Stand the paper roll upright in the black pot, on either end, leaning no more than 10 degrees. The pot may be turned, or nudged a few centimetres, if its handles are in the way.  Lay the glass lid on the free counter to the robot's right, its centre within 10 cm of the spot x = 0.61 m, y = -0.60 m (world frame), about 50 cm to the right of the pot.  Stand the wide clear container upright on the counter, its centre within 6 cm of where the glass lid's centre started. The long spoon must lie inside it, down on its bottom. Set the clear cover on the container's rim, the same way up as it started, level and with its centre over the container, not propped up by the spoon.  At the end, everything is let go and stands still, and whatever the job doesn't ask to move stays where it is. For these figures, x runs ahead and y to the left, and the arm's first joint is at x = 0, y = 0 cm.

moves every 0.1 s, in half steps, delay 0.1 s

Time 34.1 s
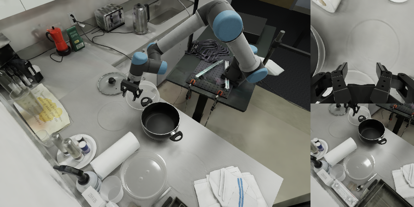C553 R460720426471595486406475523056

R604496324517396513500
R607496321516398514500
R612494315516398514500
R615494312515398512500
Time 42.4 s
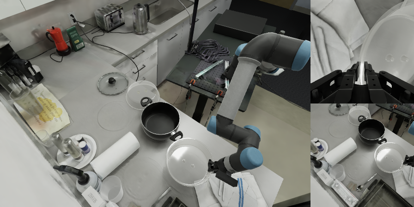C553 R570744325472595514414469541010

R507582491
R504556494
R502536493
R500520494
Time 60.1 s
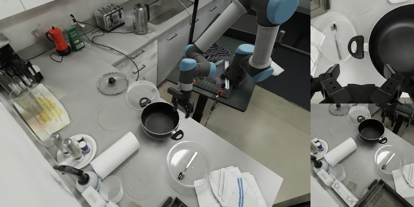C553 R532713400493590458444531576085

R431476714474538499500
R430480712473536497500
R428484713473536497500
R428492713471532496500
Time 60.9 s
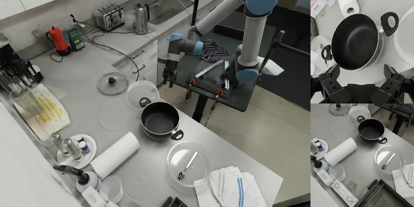C553 R514711454482578440469553579085

R417544706464518488500
R414558703460514485500
R415568699460512483500
R419590689454510478500
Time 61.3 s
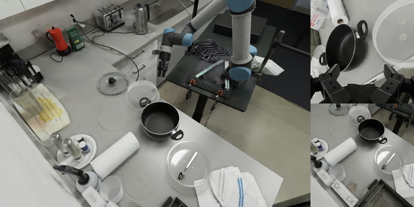C553 R504717478483569430478567571085

R424610678449508476500
R438640652443504472500
R449666629437500467500
R466678595437496467500
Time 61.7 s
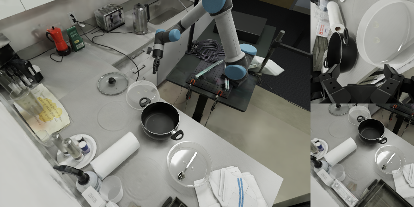C553 R496729495488555418486581557085

R480684569437494467500
R491660546447494472500
R496634529458496477500
R498592518471498485500
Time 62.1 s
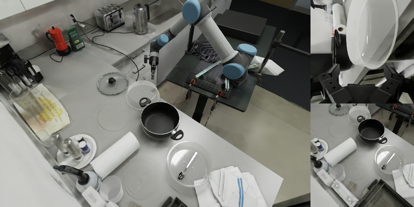C553 R494750503496535406497594535085

R500558511483498489500
R500532506492500495500
R499518504
R499512504
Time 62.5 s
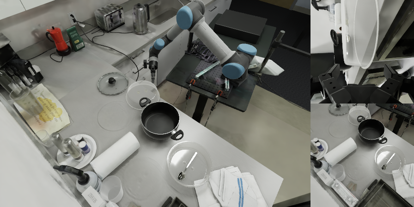C553 R494756504498528404501596528085

R499508504
R499506504
R499504503
hold
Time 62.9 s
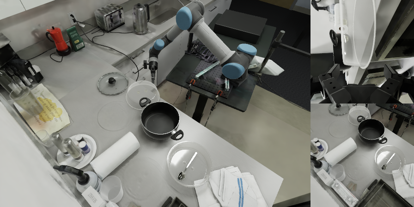C553 R494757504498528404501596528085

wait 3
R499498485
R500498470
R499498445
R499498426
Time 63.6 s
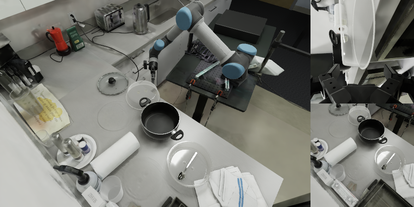C553 R494757501498528404501596528085

R499496422
R498496424
R499496443
R499496462
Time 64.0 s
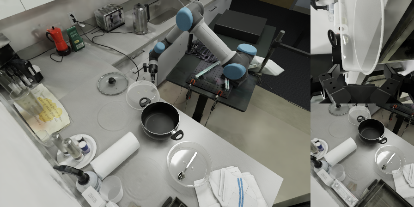C553 R493758494497528404501596528085

R500494477
R502494487
R502494493
R501496497
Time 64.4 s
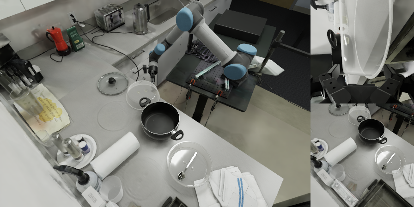C553 R493757491498528404501596528085

hold
hold
R499500504
R499502504
R499502504
R499502504
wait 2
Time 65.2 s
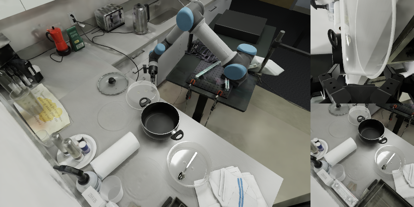C553 R493757491498528404501596528085

hold
hold
hold
R501500497498500501460
R501498497498500501460
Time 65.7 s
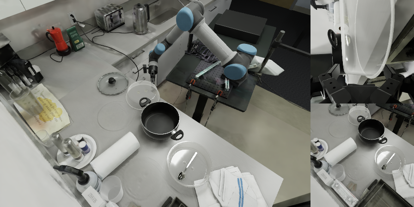C553 R493757491498528404501596528085

R499496498500500500460
R500496500
R500496500500500500460
R500494500500500500460
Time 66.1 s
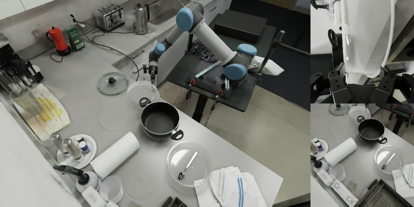C553 R494757491498528404501596528064

R500494500500500500460
R500496500500500500460
R498496501
R498496501
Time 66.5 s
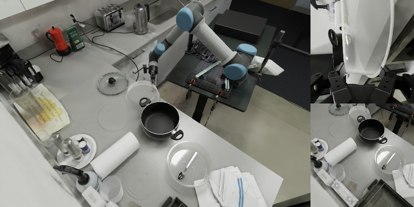C553 R494756491498527404501596527063

R498496501
R498496501
R498496501
R498496501
R491480512
R485466524
R475422543
R467384557
R472342551501500502460
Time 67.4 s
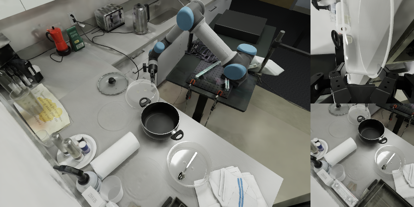C553 R492749495498527404501596527061

R478308540501500502460
R488290509501502502460
R496282482
R505304430503510501490
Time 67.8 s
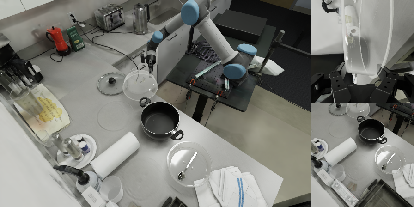C553 R489729498497527404501596527060

R513330385503516501490
R521366341502524499490
R526394314500528500490
R530414300500530500490
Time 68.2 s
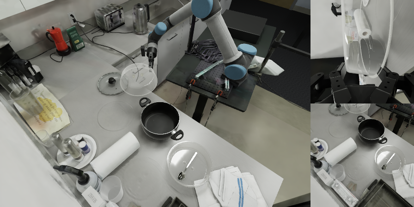C553 R491709481489528405504596528060

R532426295498530501490
R534438311498528501490
R534444328499526503490
R534454352499524503490
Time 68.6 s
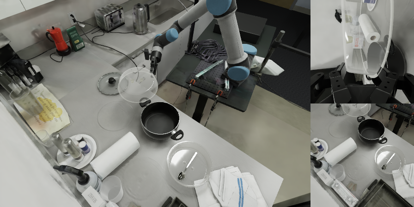C553 R493703460478528407507596528060

R533460369499522503490
R532464384498520501490
R534468394498518501490
R536470400498518501490
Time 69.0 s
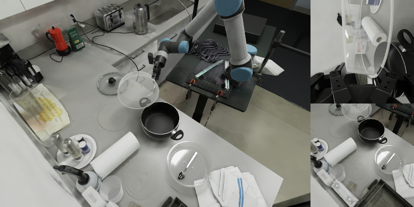C553 R496699446470528409509596527060

R537474402498518501490
R540478398498520501490
R543480395498522501490
R554480378498528501490
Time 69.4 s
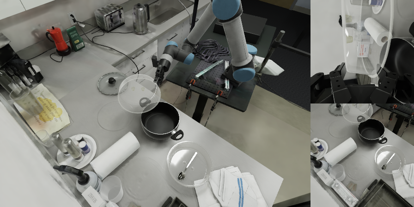C553 R500696434463528412511596526060

R561480363498532501490
R574480341498540501490
R584478321498544501490
R593476309496548501490
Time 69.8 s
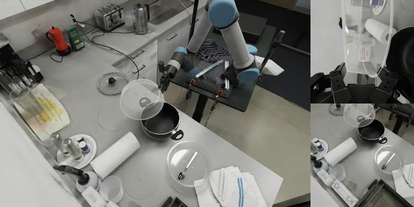C553 R507695417451530418515595526060

R597474303496552501490
R603478303494552502490
R606482304494554502490
R613492306496554501490
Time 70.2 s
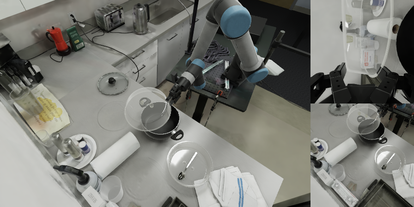C553 R517694393434530431520596522060

R615498307497556503490
R621506312497556503490
R626514314497558503490
R631522316497558503490
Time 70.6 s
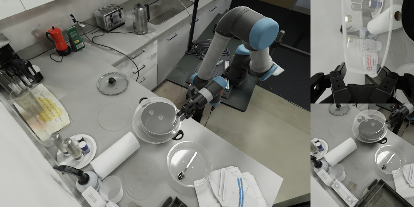C553 R530694370420529448524596516060

R635528319498558501490
R637532321498558501490
R640534322498560501490
R640536322499560503490
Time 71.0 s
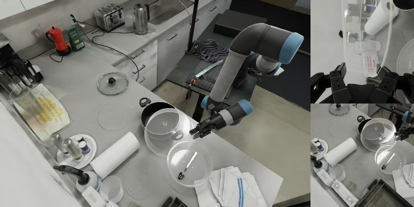C553 R545699348410529469527596510060

R640538324499560503490
R631562333499558504490
R622584343500556506490
R593618375499548509490
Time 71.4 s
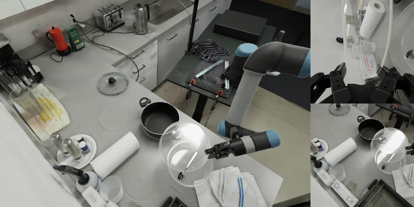C553 R561708325404529496529596502060

R567646403500542513490
R543640436500530513490
R524626460500522511490
R513588478498514507490
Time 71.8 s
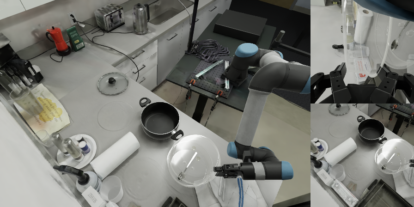C553 R567724315404525510525597498059

R507556489499508504490
R504530494
R503514497
R503504497
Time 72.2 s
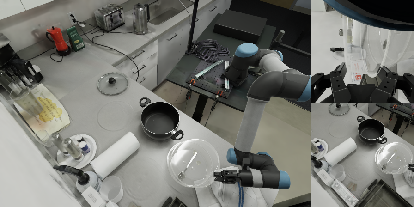C553 R568729315404524512524597498059

hold
hold
hold
hold
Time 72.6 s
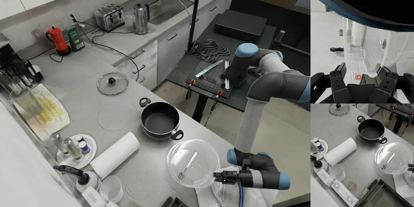C553 R568730314404523512523597498059

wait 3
R498514501
R498528501
R498544501
R498558501
R498556501
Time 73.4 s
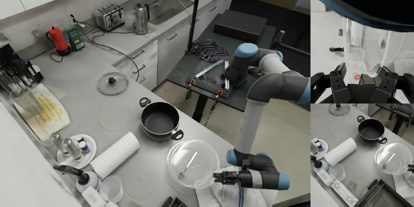C553 R568733314404523512523597498059

R500552500
R498536501
R498524501
R498514501
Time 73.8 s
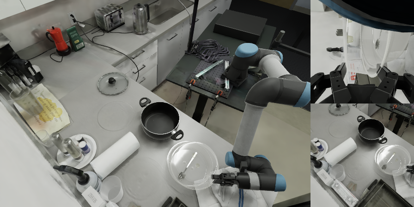C553 R568738314404523512523597498059

R498508501
R498504501
hold
hold
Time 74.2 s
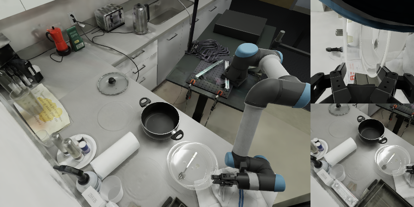C553 R568739314404523512523597497059

hold
R500502500500500500521
R500504500500500500521
R500504500500500500521
R500504500500500500521
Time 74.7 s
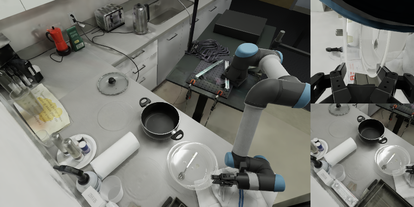C553 R568739314404523512523597497069

R500506500500500500519
hold
R512504485
R523504470
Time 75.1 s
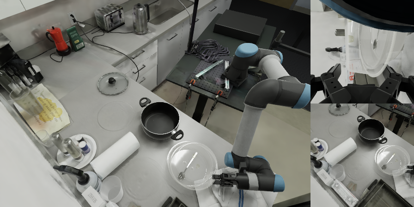C553 R568740314404523512523597498080

R534504458
R541504449
R536502457
R526500472
